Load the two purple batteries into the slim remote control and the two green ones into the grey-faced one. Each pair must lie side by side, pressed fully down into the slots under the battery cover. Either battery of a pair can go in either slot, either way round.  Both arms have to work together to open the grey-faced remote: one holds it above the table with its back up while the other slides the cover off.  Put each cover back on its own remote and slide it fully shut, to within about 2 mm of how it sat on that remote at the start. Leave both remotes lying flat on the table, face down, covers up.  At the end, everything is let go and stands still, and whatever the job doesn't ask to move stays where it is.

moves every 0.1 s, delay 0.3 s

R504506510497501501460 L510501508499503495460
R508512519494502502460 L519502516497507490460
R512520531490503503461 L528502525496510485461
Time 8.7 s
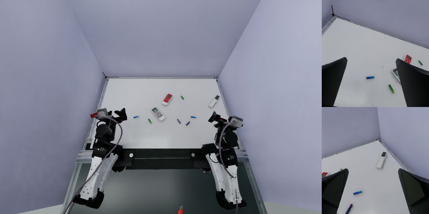C559 R595669346536492593593515466095 L432672358493497600595469505095

R508524542489499505487 L535497530497512481487
R500516537494495504492 L532489523501511482492
R503510536496497504500 L533482520504511481500
R508505535498500504500 L533476518506511480500
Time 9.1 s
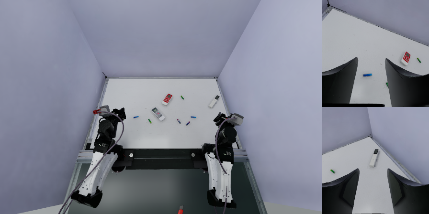C559 R601674350544502590589513456049 L435677364496506600593464506048

R512506539498502504500 L534474520507512480500
R515509541496503505500 L535476522505512480500
R516505541497503504500 L535473522506512480500
R517499542499504504500 L535469521506512480500
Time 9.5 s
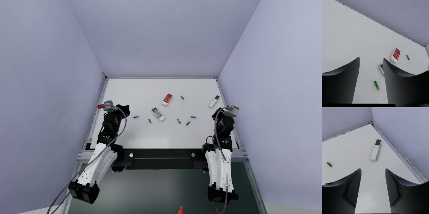C559 R602683360541517590590511457045 L443681371504512599587451502044

R513487534504503502500 L529464515509510483500
R514484535504503502500 L529461515509511483500
R516487536503504502500 L530462516509511482500
R520489542501505502500 L534463520508512481500
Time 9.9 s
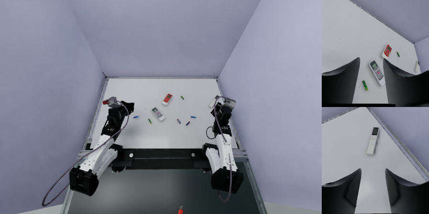C559 R605694371542534584588508453045 L450685378513518598579439500044

R516491536502504501500 L528465516508510484500
R516496534500504502500 L528467516507510484500
R517494534500505502500 L530463516508510483500
R522493543500506502500 L534462521508511481500
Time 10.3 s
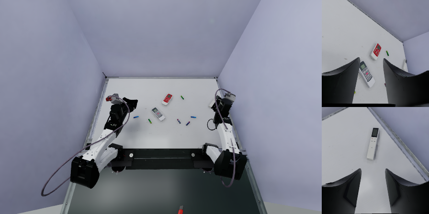C559 R609697381543542580586508450045 L457685383522517596570429497044

R518495534500506501500 L529465516508510484500
R518501531498506502500 L529465515508510484500
R520501532497506501500 L530463516508510483500
R523503539495507502500 L534463521507511481500
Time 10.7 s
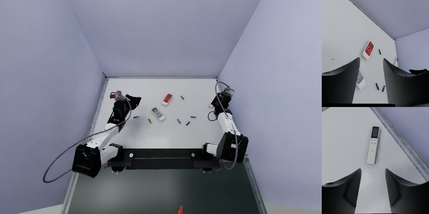C559 R612702391543550575585506448045 L463686389529517594561421496044

R520505528496507501500 L529466516507510484500
R518510523494507502500 L529467514507511484500
R519511524493507502500 L531464515508511483500
R523513533492507503500 L535464519507512481500
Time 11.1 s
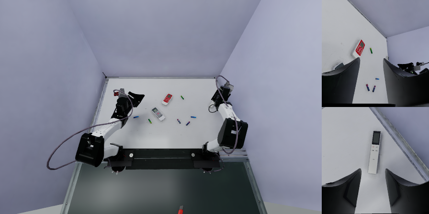C559 R616705402543556571583505445045 L469686395536516592550414495044

R520511525494507502500 L529467514507510485500
R518516519493507502500 L530467514507511483500
R516515515493506502500 L530465514507511483500
R517513520494506501500 L532466517507511482500
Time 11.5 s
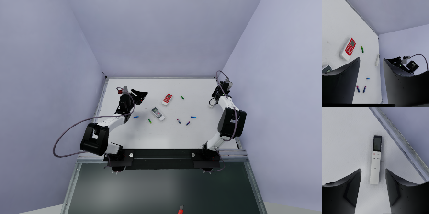C559 R619711411543563564581503442045 L476687401544513589538408495044

R516511516495506500500 L528469512506510485500
R512511507496505500500 L526468509507509486500
R510507503498504499500 L523466508507509487500
R510504502500504499500 L523467508507508488500
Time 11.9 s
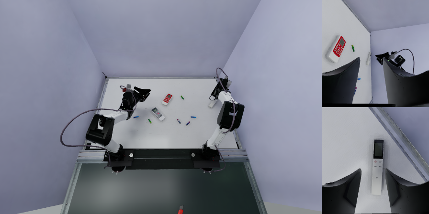C559 R622717418543569558580501440045 L482687406550509586526404495044

R510502503501504498500 L521470506507508490500
R510501504501504498500 L519471504507507491500
R510501504502504498500 L518472503507507491500
R511501505502504498500 L517472504507506492500
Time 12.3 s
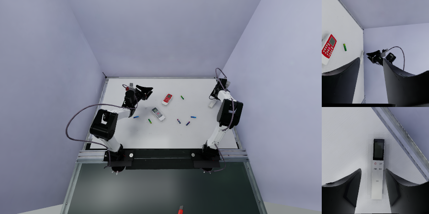C559 R623722418542572555579500439045 L486686410554505584517401496044

R511500506502504498500 L517473504507506492500
R511499506503504498500 L516473502507506493500
R511496506503504497500 L514473500507505494500
R511492507504504497500 L512473498507505495500
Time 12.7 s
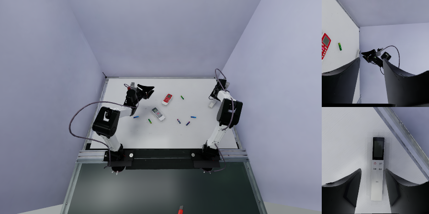C559 R623724418542573553579499439045 L489685412557503582511401496044

R511491507504503497500 L511473498508504496500
R511491507504503497500 L510474498508504497500
R511491507504503497500 L510475498508504497500
R510491507504503497500 L508478498507503497500
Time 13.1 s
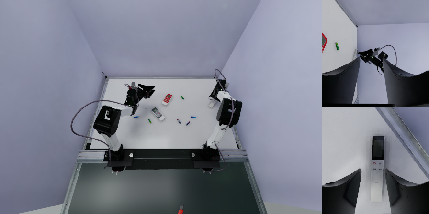C559 R623726418542574552579498439045 L490685413558502581508400496044

R507493505503502498500 L505486498504502498500
R503496503 L502494499
hold
hold
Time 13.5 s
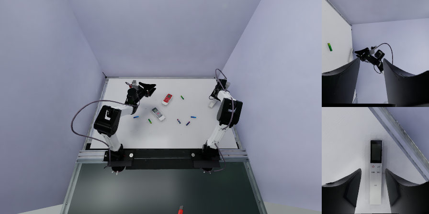C559 R625724419545572553578498437045 L492680413560496580506401490044

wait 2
R501508500
R502515500499500501500
R503520500
R503522499498500502500
R502516499
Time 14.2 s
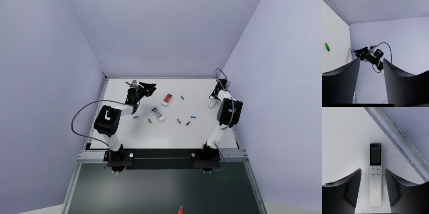C559 R626724420546571554577499436045 L493679413561495579505401489044

R501514498498500502500
R500512499498499502500
R499511500
R499511500
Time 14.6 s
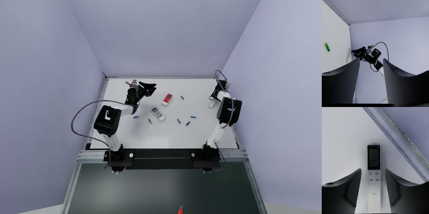C559 R627729420546572552576498435045 L493679413561495579505401489044

R498509501
R498506501
R497507500
R497509499
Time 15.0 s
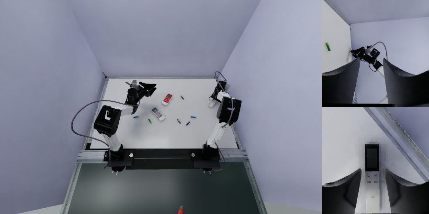C559 R628732420546573551576497435045 L493679413561495579505401490044

R496509498 L499498500
R496510497499498502500
R496509496498498502500
R496508496498498502500
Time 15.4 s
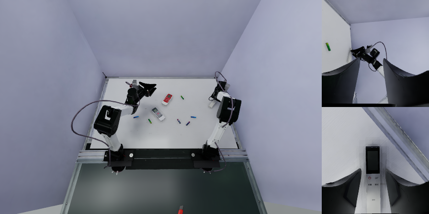C559 R628732421546572552576498435045 L493679413561495579505401490044

R496509495498498502500
R496508495498498502500
R496507495498498502500
R496507495
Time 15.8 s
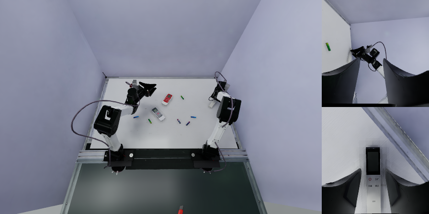C559 R628733421546572552576498435045 L493679413561495579505401490044

R496506496
R498504497
R499502498
hold
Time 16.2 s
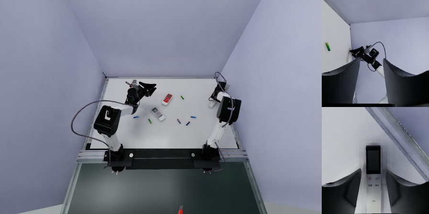C559 R628734421545573552577499436045 L493679412561495579505401490044

hold
hold
R500500500500500500460
R500500500500500500460
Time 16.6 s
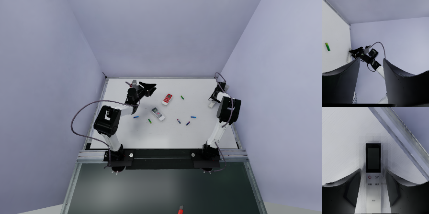C559 R627735420544573552577499436045 L493679412561495579505401490044

R500499500500501500470
R500500500500500500475
R500499500500501500475
R500500500500500500475
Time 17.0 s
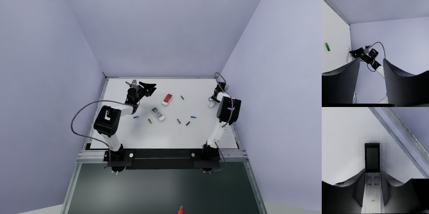C559 R627735420544574552577499436027 L493679412561495579505401490044

R500494500 L505511500498503497500
R500488500 L510521500495506494500
R500479500 L517534500491510490500
R500469499 L523548500488514488500
R500469500 L520541498490512490500
R496457501 L522535495491513489500
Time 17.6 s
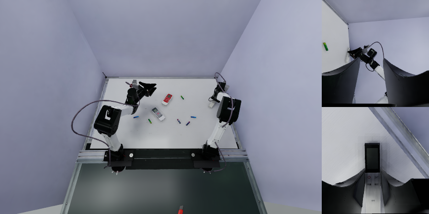C559 R627735420544574552577499436027 L493679413562494579502400491044

R492444505504499501490 L523529493493514487500
R493444507505499501490 L521523494495512488500
R485439507508498503490 L515521494495509492500
R476441505508498507490 L509511492497506495500
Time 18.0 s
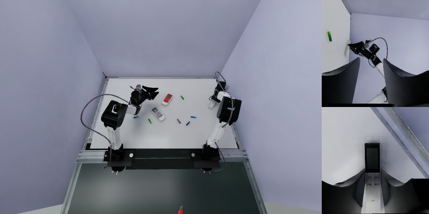C559 R627733418543577548577497436027 L498692414568498573492400504044

R472447503507497508490 L505500494501504497500
R463448505508496511490 L505502495501504498500
R457450505509496513490 L505504495501503499500
R452451504509495515490 L504505496
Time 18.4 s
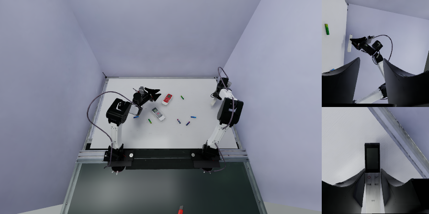C559 R624722419540577550578501437027 L502697413572496569485402510044

R463458504509497512490 L504507497
R461459504509496513490 L503509498
R459460504510496515490 L502508499
R452460503510495517490 L501503499
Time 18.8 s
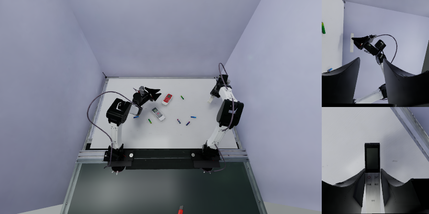C559 R614714419530578554579512440027 L502696412573493568484402508044

R445459504511495518490
R443460503512494519490
R444465501511495519490
R445471499510494519490
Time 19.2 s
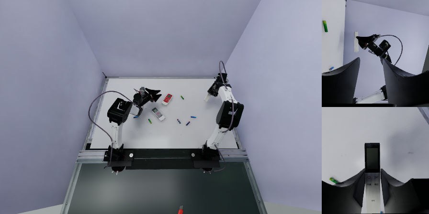C559 R604709419518579559579524444027 L503698412574494567484402509044

R445473500510495520490
R446473503511495519490
R445471504512494520490
R445469505513494520490
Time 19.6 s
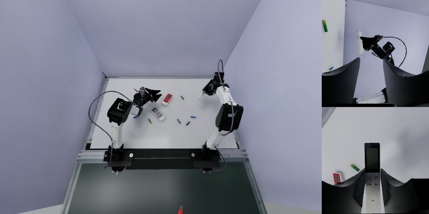C559 R590704419503577564576540449027 L503698412574494567484402509044

R447468506513494519490
R446468506514494520490
R444468506514494520490
R447469505514494520490
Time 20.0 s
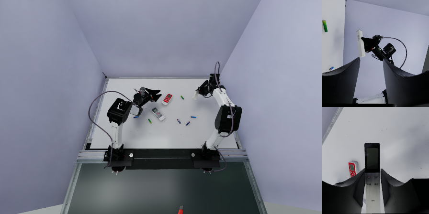C559 R576703418487573567570554454027 L503698412574494567484402509044

R446468505514494520490
R446467505515494521490
R448467505514495521490
R446466505515494521490
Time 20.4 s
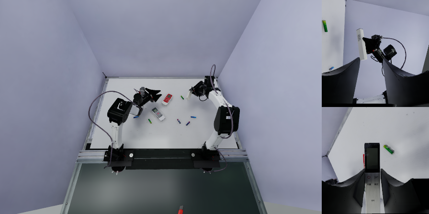C559 R561702418473566570562567460027 L503698412574494567484402509044

R445466506515494522490
R447467505515494521490
R447471505514494521490
R449475505513494521490
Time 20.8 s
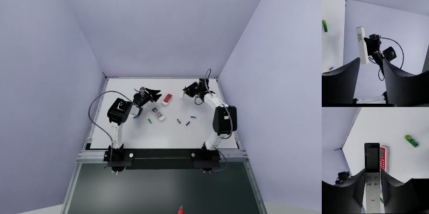C559 R548701418460557572552579467027 L503698412574494567484402509044

R453480505512494520490
R463484504510495516490
R469482503510496514490
R473480503510496513490
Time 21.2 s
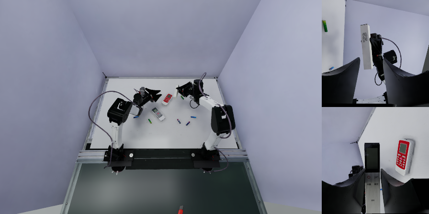C559 R533698418448543574539589476027 L503698412574494567484402509044

R475481502509496512490
R477484501508496510490
R479486499507496509490
R481486499506496508490
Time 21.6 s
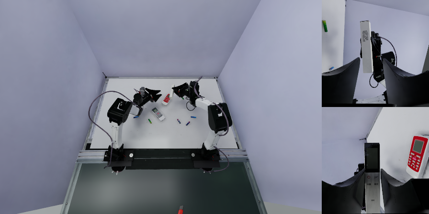C559 R526698419443533575529594481027 L503698412574494567484402509044

R482486499506496507490
R483487499506497507490
R483487498506497507490
R486487498505497506490
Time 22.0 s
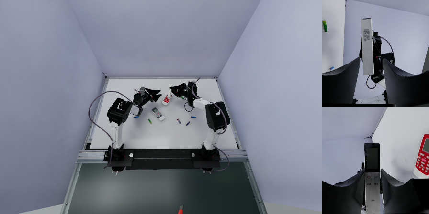C559 R522698420440528575524596483027 L503698412574494567484402509044

R489487498505497504490
R492488499504498503490
R493488499504498503490
R493488499504498503490
